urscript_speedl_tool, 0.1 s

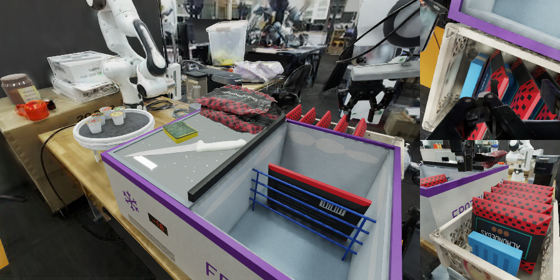R 463 267 583, 14 99 -3, -93 14 32, 54. Camera 553, -1 50 87, 100 1 0

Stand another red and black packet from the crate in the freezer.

speedl(in_tool([-0.103, -0.037, 0.010, 0.01, 0.06, 0.47]), a=5)
rq_move(99)
